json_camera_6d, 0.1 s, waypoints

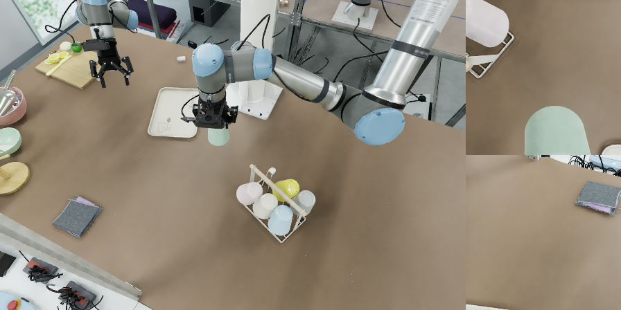R -448 -262 1097, 10 92 38, -100 10 2, 88. L -51 -101 960, 3 42 91, -99 -8 7, 62. Camera 1028, 0 -55 -83
{"right": {"position": [-0.448, -0.262, 1.097], "rotation": [0.016, 0.380, -0.925, -0.995, 0.095, 0.022], "gripper": 0.088}, "left": {"position": [-0.051, -0.101, 0.960], "rotation": [-0.101, 0.903, -0.418, -0.994, -0.078, 0.073], "gripper": 0.062}}

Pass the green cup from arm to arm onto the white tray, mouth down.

{"right": {"position": [-0.417, -0.258, 1.089], "rotation": [0.060, 0.312, -0.948, -0.990, 0.140, -0.016], "gripper": 0.088}, "left": {"position": [-0.072, -0.110, 0.966], "rotation": [-0.016, 0.908, -0.419, -1.000, -0.008, 0.021], "gripper": 0.022}}
